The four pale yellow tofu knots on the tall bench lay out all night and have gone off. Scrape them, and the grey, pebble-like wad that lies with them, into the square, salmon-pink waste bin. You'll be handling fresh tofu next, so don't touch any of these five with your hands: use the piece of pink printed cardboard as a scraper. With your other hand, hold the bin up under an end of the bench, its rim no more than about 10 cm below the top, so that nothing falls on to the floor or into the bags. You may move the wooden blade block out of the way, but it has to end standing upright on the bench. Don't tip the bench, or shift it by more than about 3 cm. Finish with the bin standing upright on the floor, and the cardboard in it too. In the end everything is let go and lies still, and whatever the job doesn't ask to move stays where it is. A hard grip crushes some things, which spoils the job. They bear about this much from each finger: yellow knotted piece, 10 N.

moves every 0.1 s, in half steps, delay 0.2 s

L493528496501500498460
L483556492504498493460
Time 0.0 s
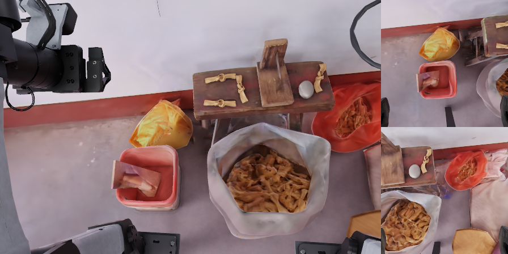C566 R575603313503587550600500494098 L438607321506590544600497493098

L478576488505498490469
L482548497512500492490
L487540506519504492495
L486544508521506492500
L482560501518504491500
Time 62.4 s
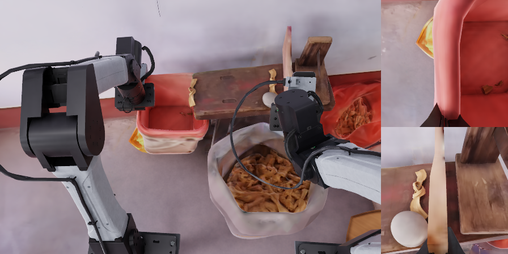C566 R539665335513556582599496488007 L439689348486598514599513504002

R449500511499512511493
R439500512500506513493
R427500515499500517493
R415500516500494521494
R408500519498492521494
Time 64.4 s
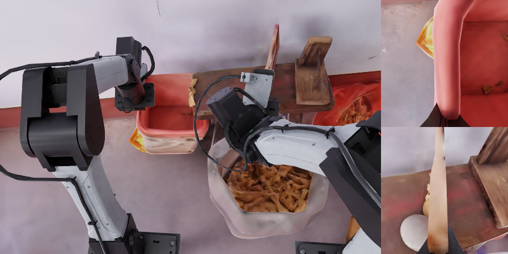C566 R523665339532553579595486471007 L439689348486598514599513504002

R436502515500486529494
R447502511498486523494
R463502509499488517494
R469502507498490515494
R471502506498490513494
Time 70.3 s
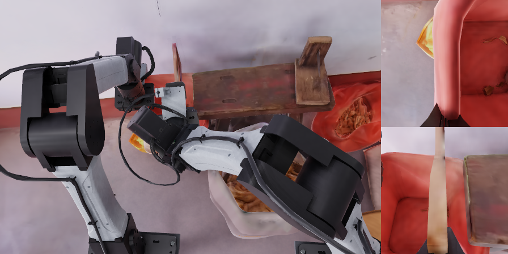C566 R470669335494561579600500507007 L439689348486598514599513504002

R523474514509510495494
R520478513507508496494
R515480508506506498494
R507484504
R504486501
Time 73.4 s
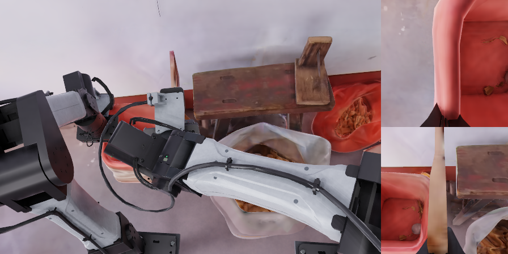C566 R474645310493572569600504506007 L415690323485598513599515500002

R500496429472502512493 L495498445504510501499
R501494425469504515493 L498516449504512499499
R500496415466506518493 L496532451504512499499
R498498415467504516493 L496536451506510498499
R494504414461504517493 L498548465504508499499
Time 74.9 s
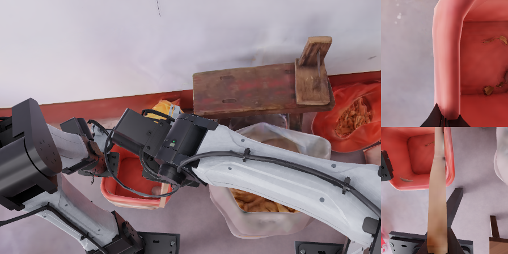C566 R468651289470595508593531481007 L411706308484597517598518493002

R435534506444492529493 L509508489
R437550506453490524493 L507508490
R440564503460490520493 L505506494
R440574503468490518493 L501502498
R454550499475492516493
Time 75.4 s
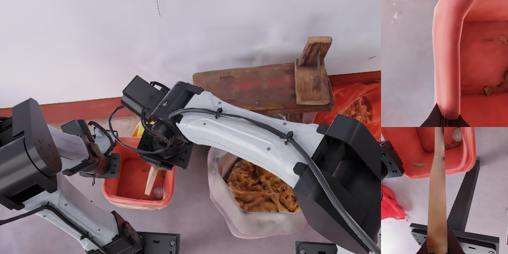C566 R459660294459589482589535471007 L413707307486598516598516492002

R456552505483492513493
R456556507489492512493
R450572513491492511493
R462568507490494507493
R464572506490494507493
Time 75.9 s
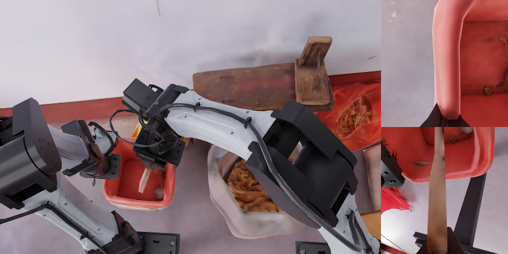C566 R452672297456586474588537470007 L413707307486598516599515492002

R462570511492494507493
R454578515492494509493
R465568510492494507493
R471572506489494505493
R469574507489494505493
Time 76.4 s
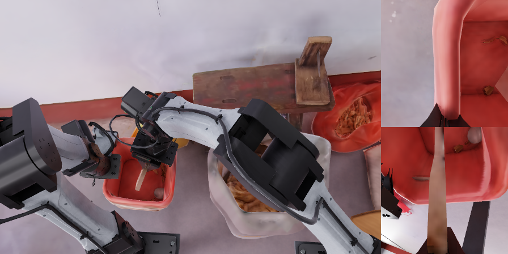C566 R446687300456585472588536470007 L413707307486598516599515492002

R465568508492494507493
R474566503491494505493
R484548494491496505493
R488534493491496505493
R491522490491496505493
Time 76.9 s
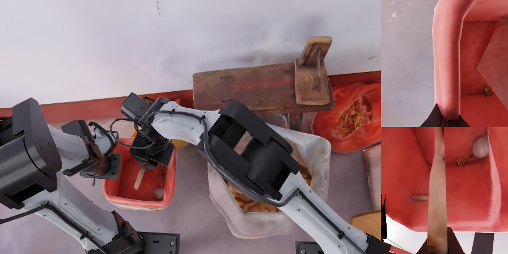C566 R442696303455585471588537470007 L413707307486598516599515492002

R493518490491496505493
R494518487490496503527
R498518486490496503527
R498518486490496503521
R500518485490496501500
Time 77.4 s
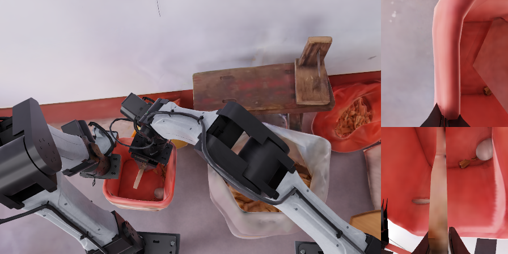C566 R440696304454584471588538471032 L413707307486598516599515492002

R509488487490496501500 L500510500500500492499
R519462486490496501500 L501520498499500482499
R527434486490496501500 L503528497499500473499
R523430485492496502500 L510526497499504475499
R530416481493496504540 L518530497499506473499
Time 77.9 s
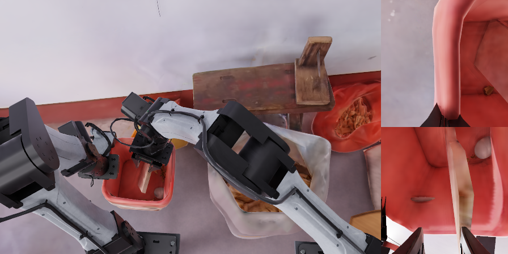C566 R443693304455584470588537470033 L411709307491598516599510495002

R540420474493494504540 L522534496499506469499
R553422468490494501540 L521542494498504465499
R543440475490496501526 L521534492498504471499
R549444473490496501516 L526540488500506477499
R561450466490494501500 L530550487499506482499
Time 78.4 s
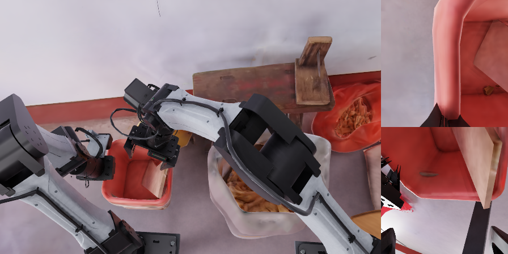C566 R448679303453584471587539470094 L409714307502599516600499496002

R576448459489494499500 L529562485499506484499
R557452467490494501500 L524550489500504487499
R553448468493496504500 L519546492504504491499
R558452464493494504500 L514548498504502493499
R573450458490494501500 L515560496504502493499
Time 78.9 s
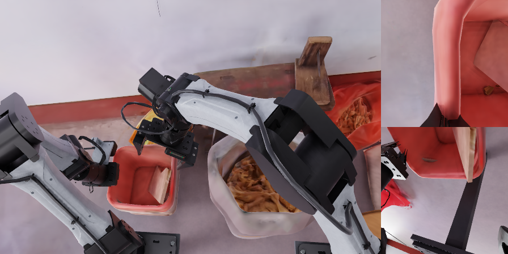C566 R459669301453584471587538470097 L411723305507599514600494494002

R555456467490494503500 L518548491502502491499
R555454467490494503500 L521548488502502491499
R562458461490494503500 L521550486502502491499
R575454455490494501500 L519560486502502491499
R560458462490496501500 L521548486501502489499
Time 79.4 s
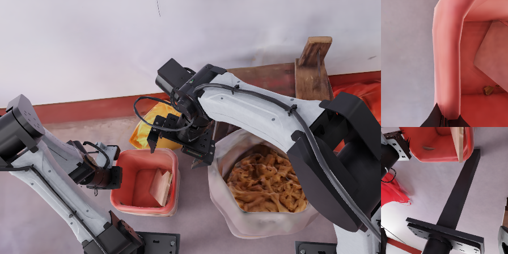C566 R470661298453584471587539471097 L410732304506599515600495494002

R533472470490494503500 L523542487501502489499
R513492473488494501500 L524540489501502489499
R507504473487494500500 L526542490501502489499
R505504476487496500500 L529542485501502489499
R503504476488496501500 L532528482499502488499
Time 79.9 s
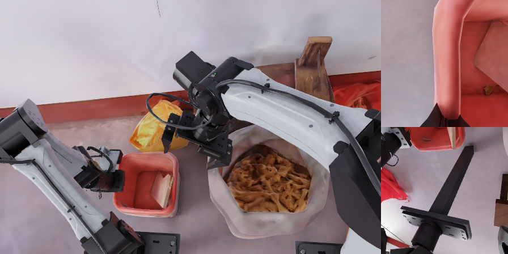C566 R477655296453584472587539471097 L409741305505599516600496494002

R504504478488496501500 L532518482499502488499
R505504480490496501500 L534514480497502488540
R502502487492498500500 L534516480497502488540
R502504491 L533514476495502489530
R499504498 L528512473493502492505
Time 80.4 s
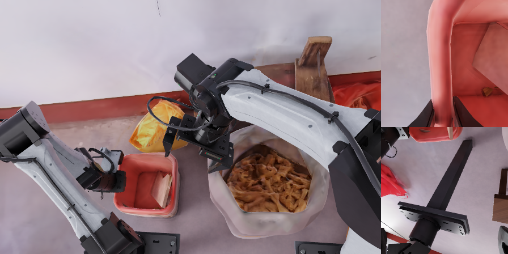C566 R478655294453582468588538471097 L410743306507598519600494493040

R500504500 L522482469491502492500
R501504502 L519452463492500494500
R501504502 L510424462493500496500
R501504502 L508436469493502498500
R501504502 L507440475493504496540
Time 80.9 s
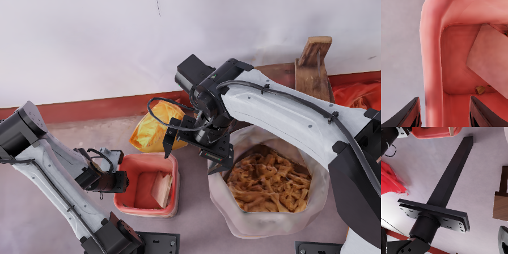C566 R478655293453582467587539471097 L410737304508598519600493494044

R501504502 L511440474490504495540
R501504502 L514428469490504493537
R501504502 L513442471490504493516
L515452473490504493509
L522466469486504489500
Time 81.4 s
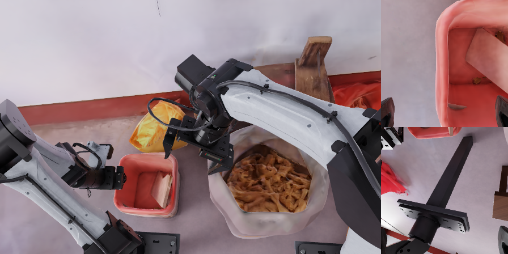C566 R478656293453582467588538470097 L407721305506597522600495494097

L523468470486504489500
L518470476488502493500
L515476481490502495500
L512482484490502495500
L510484485491502496500
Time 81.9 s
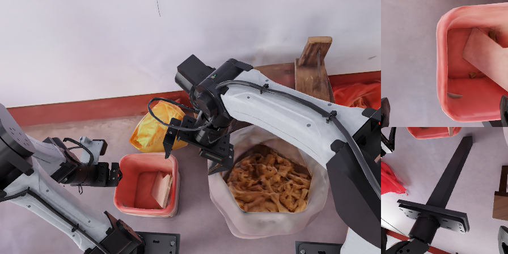C566 R478656293453582467588538470097 L407714304508598520600493494097

L509486487493502496500
L509484487493502498500
L507484490493502498500
L507488490493502498500
L507494490493502498500
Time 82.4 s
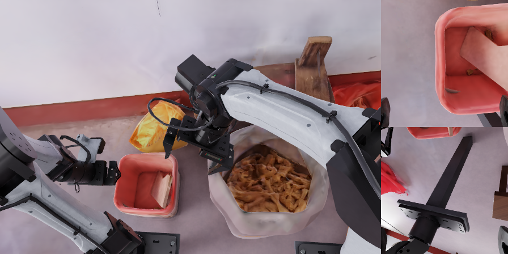C566 R478656293453582467588538470097 L407710304509598519599492494097

L507500488493502498500
L509502487493502498500
L507502490495502497500
L505502490
L504502491
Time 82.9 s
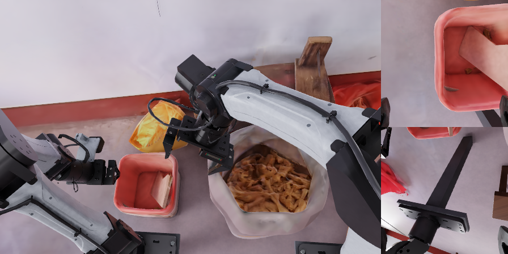C566 R478656293453582467588538470097 L407710304510598518599491494097

L502502493
L501502496
hold
hold
hold
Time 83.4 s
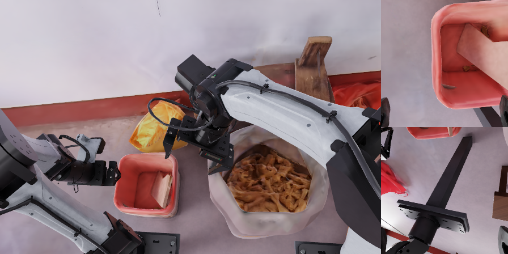C566 R478656293453582467588538470097 L408710303511598517599490493097

hold
hold
hold
hold
hold
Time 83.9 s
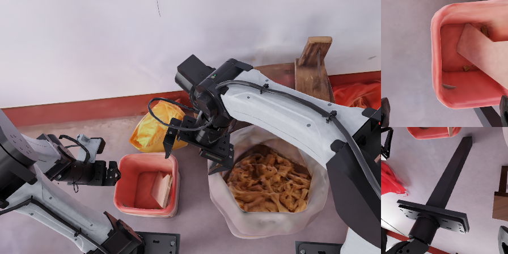C566 R478656293453582467588538470097 L408710303511598517599490493097

hold
hold
hold
hold
hold
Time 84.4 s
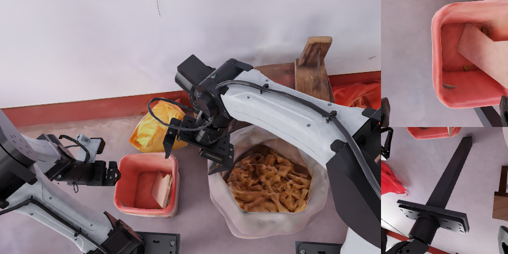C566 R478656293453582467588538470097 L408710303511598516599490493097

done
